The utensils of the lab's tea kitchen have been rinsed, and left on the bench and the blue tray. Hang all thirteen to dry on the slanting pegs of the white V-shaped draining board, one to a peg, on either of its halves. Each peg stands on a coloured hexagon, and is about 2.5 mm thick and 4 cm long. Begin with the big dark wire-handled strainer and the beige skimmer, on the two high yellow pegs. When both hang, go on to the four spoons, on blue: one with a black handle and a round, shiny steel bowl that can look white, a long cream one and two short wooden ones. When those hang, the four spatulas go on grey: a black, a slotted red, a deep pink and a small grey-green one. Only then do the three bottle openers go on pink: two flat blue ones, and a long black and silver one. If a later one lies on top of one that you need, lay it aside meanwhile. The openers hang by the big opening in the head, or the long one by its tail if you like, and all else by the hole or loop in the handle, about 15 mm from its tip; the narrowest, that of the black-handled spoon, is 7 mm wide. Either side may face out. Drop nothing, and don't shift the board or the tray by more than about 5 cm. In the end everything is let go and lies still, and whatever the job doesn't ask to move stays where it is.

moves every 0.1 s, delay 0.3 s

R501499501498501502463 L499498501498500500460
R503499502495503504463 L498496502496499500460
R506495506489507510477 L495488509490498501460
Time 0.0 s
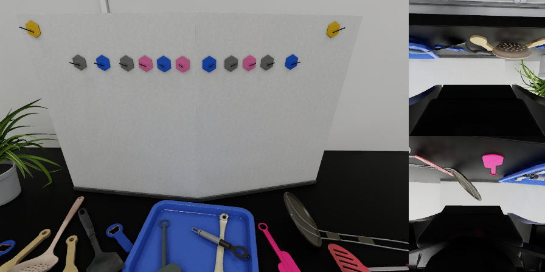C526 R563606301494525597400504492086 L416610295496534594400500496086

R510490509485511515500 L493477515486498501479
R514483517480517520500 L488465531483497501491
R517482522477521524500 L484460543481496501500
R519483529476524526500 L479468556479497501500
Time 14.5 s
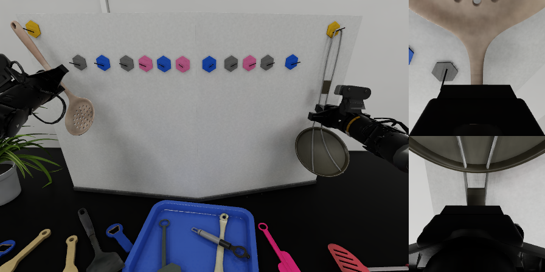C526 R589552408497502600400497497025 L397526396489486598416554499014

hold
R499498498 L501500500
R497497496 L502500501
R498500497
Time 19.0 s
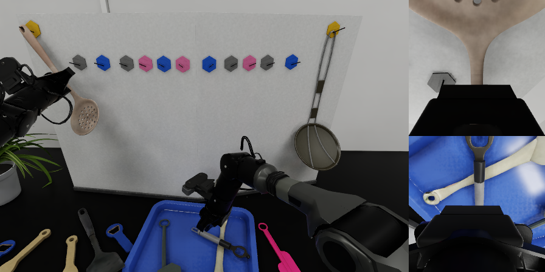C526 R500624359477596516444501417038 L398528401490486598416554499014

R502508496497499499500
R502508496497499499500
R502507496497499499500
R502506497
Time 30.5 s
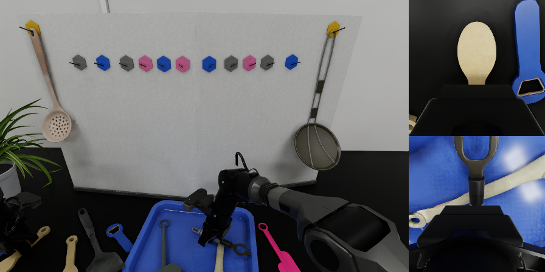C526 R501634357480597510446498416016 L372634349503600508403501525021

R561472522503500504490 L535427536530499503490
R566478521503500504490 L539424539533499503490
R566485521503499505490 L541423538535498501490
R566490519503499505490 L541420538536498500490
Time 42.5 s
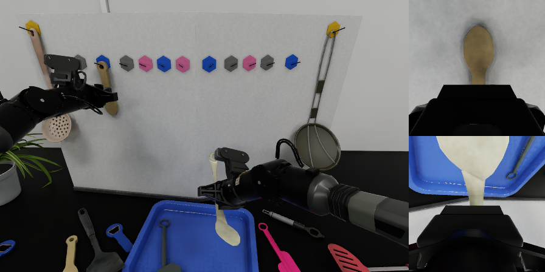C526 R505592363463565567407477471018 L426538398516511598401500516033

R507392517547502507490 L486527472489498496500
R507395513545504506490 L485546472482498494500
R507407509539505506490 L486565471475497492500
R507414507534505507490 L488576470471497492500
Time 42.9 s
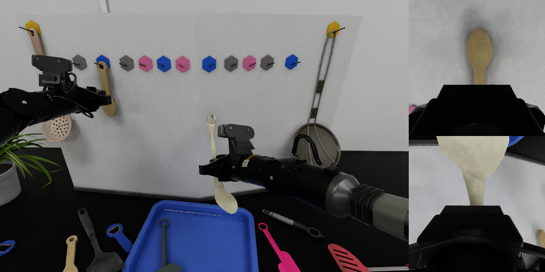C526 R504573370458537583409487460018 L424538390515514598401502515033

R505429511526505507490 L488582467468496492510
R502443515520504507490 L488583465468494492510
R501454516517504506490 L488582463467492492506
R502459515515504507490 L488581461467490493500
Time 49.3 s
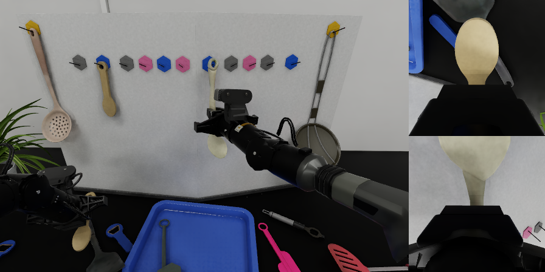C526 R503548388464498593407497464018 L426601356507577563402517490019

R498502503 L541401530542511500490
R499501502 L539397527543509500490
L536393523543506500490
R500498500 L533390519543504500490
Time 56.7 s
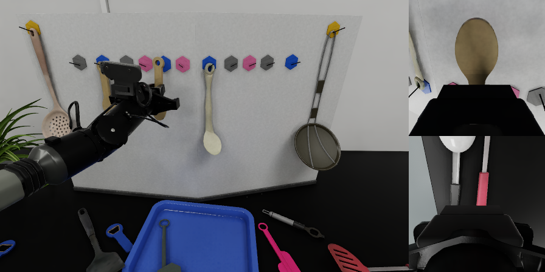C526 R640616324531595510503489599040 L468531386525484596403500525019

R493523483490501506500
R491520482489501506500
R490519482489500506500
R489519482489500506500
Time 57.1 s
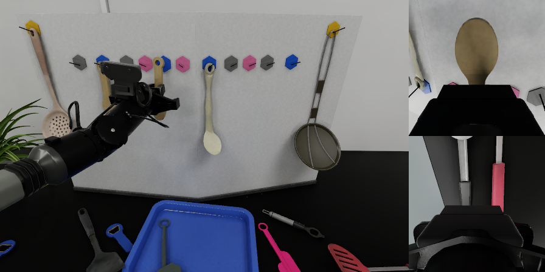C526 R642620322531595507508490599040 L468531386525484596403500525019

R489518482489500506500
R490516484490500505500
R492510487492500504500
R495505492495500503500
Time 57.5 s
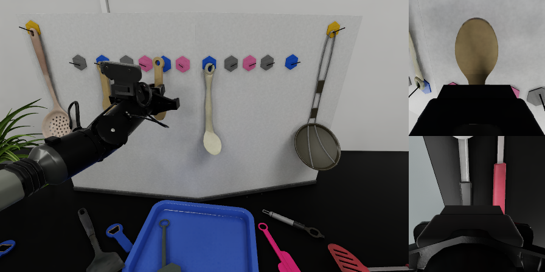C526 R641622320528596503509494599040 L468531386525484596403500525019

R497502496
R498501499
hold
hold
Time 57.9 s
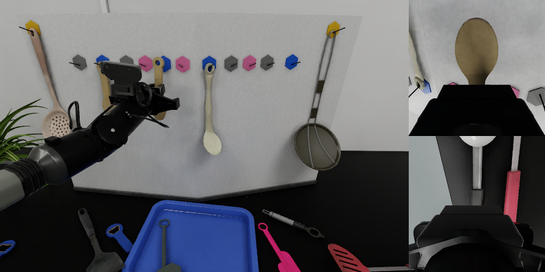C526 R640624318526597498509500600040 L468531386525484596403500525019

hold
R500505500 L499500500
R500511501 L498501501
R500521501
R501528502
R501526502
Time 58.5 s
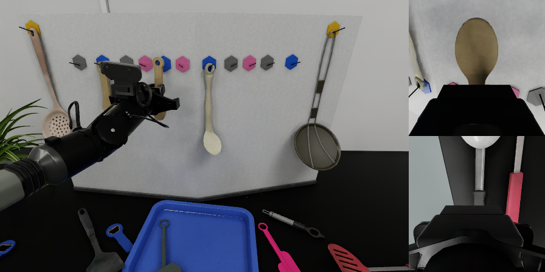C526 R640625317525597497509501600040 L468531386525484596403500525019

R501520502
R502511502
R502505502
R502502502
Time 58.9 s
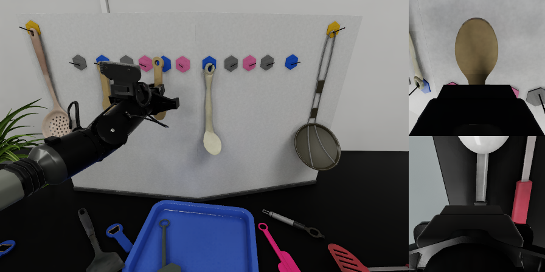C526 R639634317524597496508502600040 L467531386525484596403500525019

L501502501
L501502503
L501502504
R500500500501501500460 L501502504
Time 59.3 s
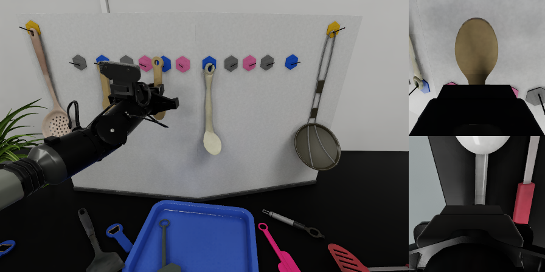C526 R640635318525597497508501600040 L467531386525484596403500525019

R500500500500500500460 L501501504
R500500500500500500474 L501499504
R500500500500500500484 L501499504
R500500500500500500484 L501499504501499500490
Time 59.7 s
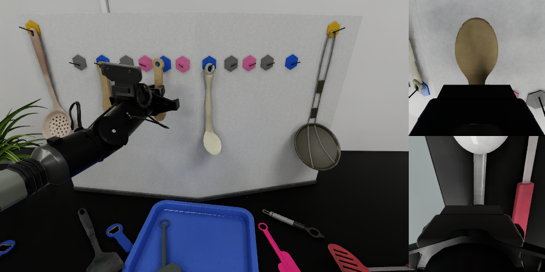C526 R640635318525597498509500600016 L468532388525485596403500525019

R500499500500500500484 L500499504
R500499500 L500499504
L500498504
L500497504
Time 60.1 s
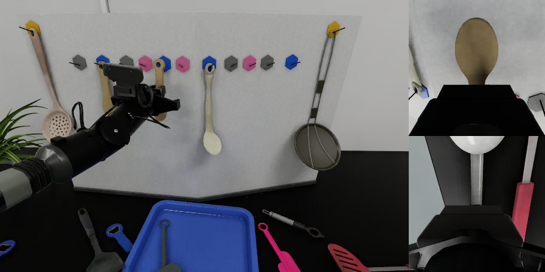C526 R640635318525597498509500600016 L468533389525485596403499525019

L500497503
L499497503
L499497503
L499496503
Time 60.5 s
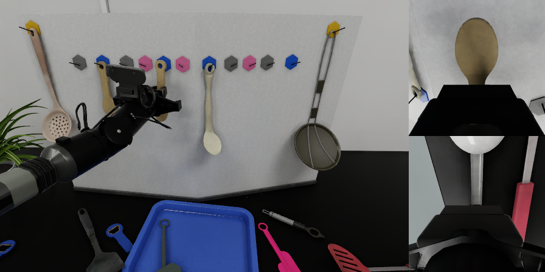C526 R640635318525597498509500600016 L468533390525485596403499525019

L499496502
L499496501
L499497500
L499497500
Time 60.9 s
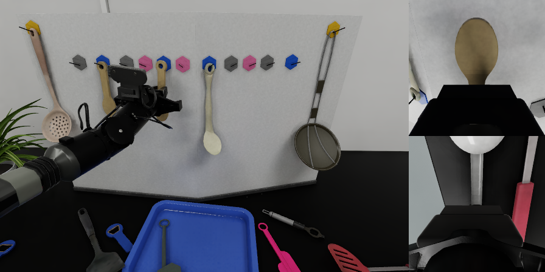C526 R640635318525597498509500600016 L469533391525485596403499525019

L499497500
L499498500
hold
hold
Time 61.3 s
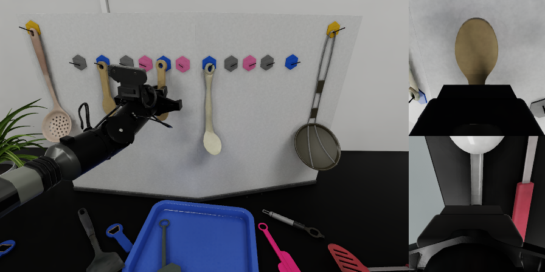C526 R640635318525597498509500600016 L468533391524484596403499524019

hold
R500494500 L500501503
R499488501 L501503506
R498476502501499499490 L501505508
R498464505503498498490 L501507508
R495454516508491493490 L501505505
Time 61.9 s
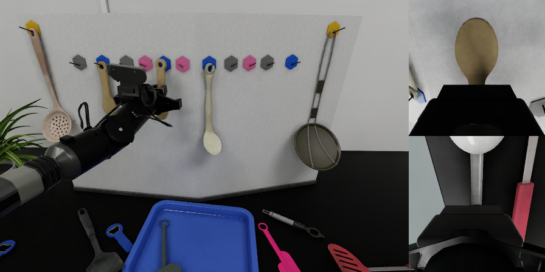C526 R640634317525597497508501600016 L468533393524484596403500524019

R492449526512485489490 L501502502
R487446539516478484490
R484446548520474480490
R479446553522471478490 L500500500500499500515
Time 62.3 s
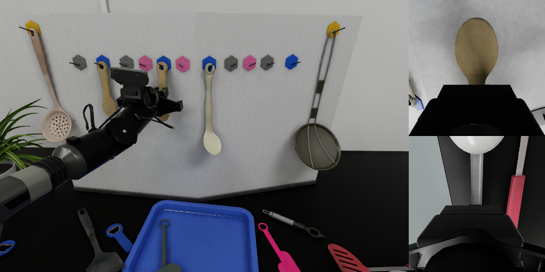C526 R639622319531595503502496600016 L469535394524485596403500524019

R477445555523470477490 L500500500500499500515
R473443555523470476490 L500501495500500501512
R470441555524470476490 L500501490
R464439554525471476490 L498503481
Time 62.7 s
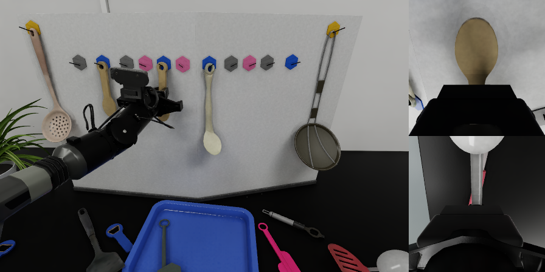C526 R633607333543584531471480594016 L468535394524485596403500524031

R459436553526471476490 L496501473
R454433550528471477490 L497505468499502499500
R449431547528471479490 L501509467496504499500
R444430543529471480490 L508527470488508498500
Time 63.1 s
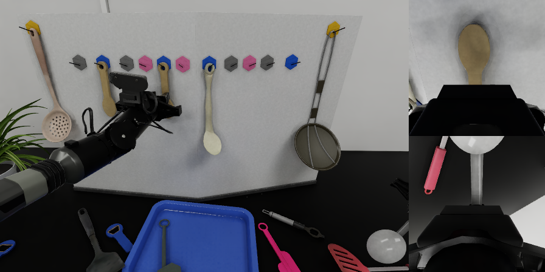C526 R622591348547562563436474573016 L466538390523487596403500524032

R439428539529471480490 L514543473480511497500
R435428534530471481490 L521560475472513497500
R433426530531472483490 L525570476466513498500
R431425526532473485490 L523574476463510498500
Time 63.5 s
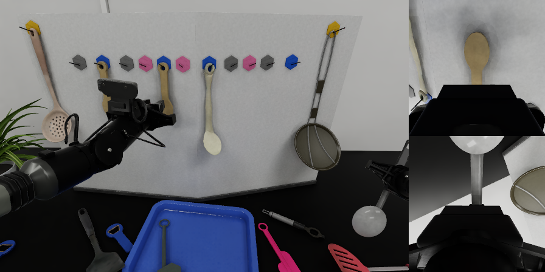C526 R610577359537540584416476549016 L467544381528495596404504529032

R429424523533473486490 L521574475462508499500
R429423522533473487490 L515574473461503500500
R429424523533474489490 L511574472461500502500
R438432525530477492490 L507574471461496504500
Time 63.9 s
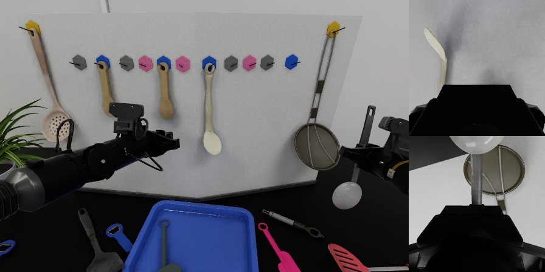C526 R589560369514511598402487515016 L473568373540535585408520534032

R446440526527480494490 L504574471460493506500
R461452528522485498490 L500572469461490508500
R472461530518489501490 L495571467461487511500
R481467523514492503490 L492571466463484514500
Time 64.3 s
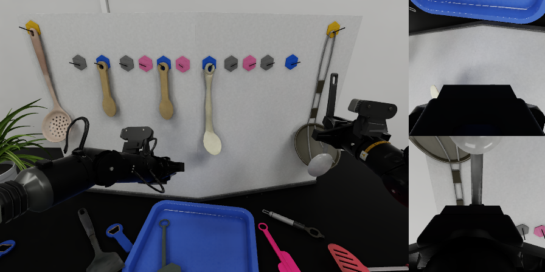C526 R573547379493491599400498493016 L474587365534564568406526522032

R486470516513494504490 L489572465464482517500
R489470504512495504490 L489569469470484517500
R491468497512495504490 L488566472476487517500
R492467493512495505490 L490552478483492513500
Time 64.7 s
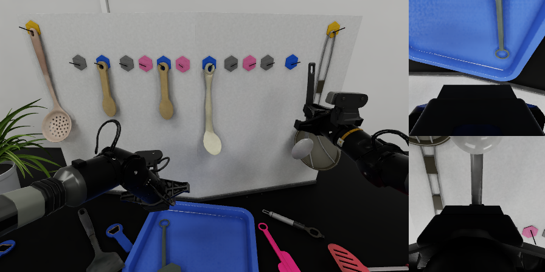C526 R568546390487486598401501487016 L472606357516588544402518498032

R492466491512495505490 L491539482488495509500
R491467491511495505490 L492524485491497507500
R491467491511495506490 L492517485492498506500
R493471492510496505490 L493514485493499505500
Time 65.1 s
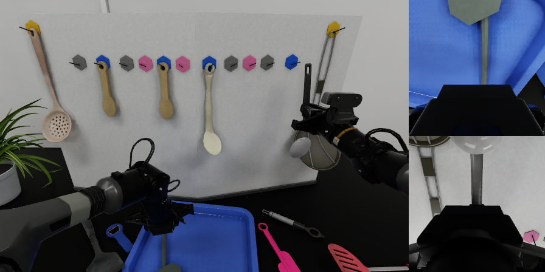C526 R568546391486486598401503486016 L470621353501595531401506485032

R495478493508497504490 L493512485493500505500
R498486495505498503490 L493512485493500505500
R499493497 L493512485493500505500
R500496498 L493511486494500505500
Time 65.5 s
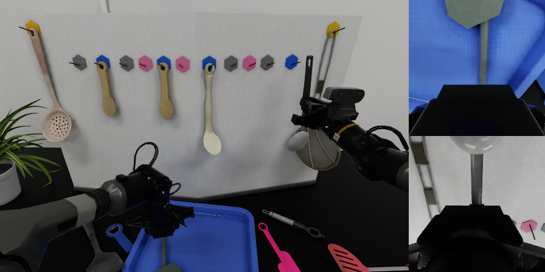C526 R566540390483478596401501483016 L470622353501595531401506484032

L494509489495500504500
L496505494497500502500
L498502497
hold
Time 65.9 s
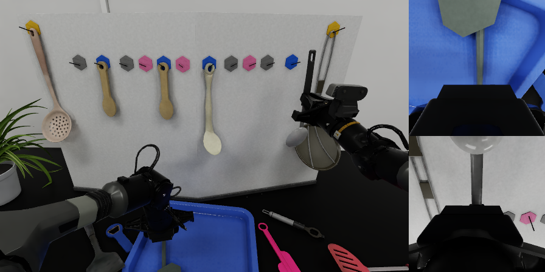C526 R566538390483476595402499482016 L469625350497596527401502484032

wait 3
R499503504
R499504508
R498506512
R497510516499499499490
R497512517
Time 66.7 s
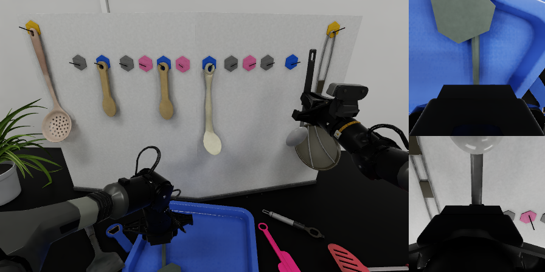C526 R566537390483475595402499482016 L469625349497597525401501484032

R497512516
R496510514
R496509512
R496507510499499499490
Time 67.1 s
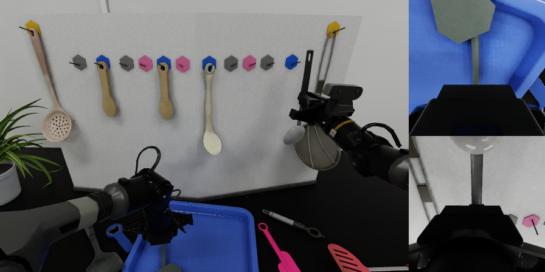C526 R565539394483475595402499482016 L469625349497597525401501484032

R497506508
R498504505
R498503503
R498503502
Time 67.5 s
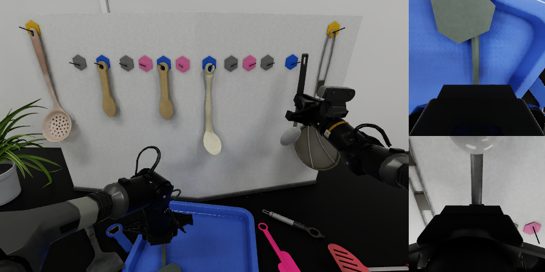C526 R565541397482476595402498481016 L469625349497597525401501484032

R499503502
R499504502
R499503502
R499503501
hold
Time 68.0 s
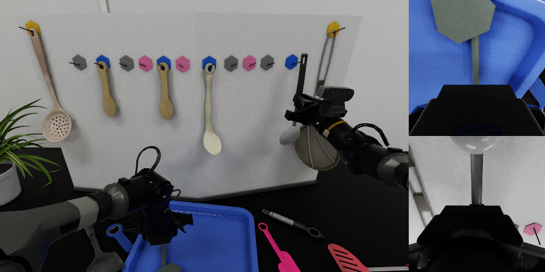C526 R564541398482476595402498481016 L469625349497597525401501484032

hold
hold
hold
hold
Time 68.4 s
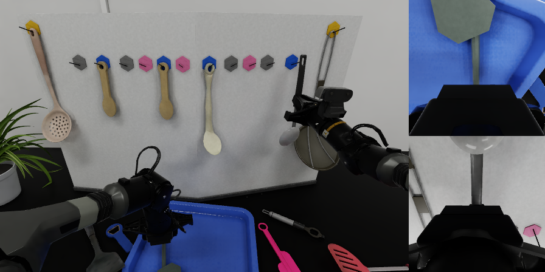C526 R564542398481476595402499480016 L469625349497597525401501484032

R499502500
R499502500
hold
hold
R501502500
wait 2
R500501501
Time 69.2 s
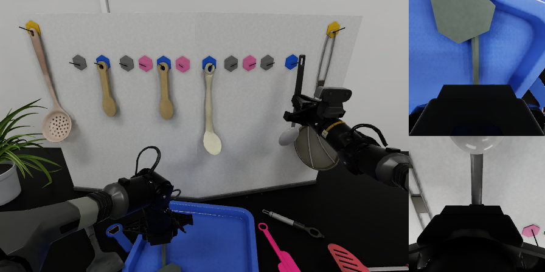C526 R564542398481476595402499480016 L469625349497597525401501484032

hold
R500501502
R500501503
R500501504
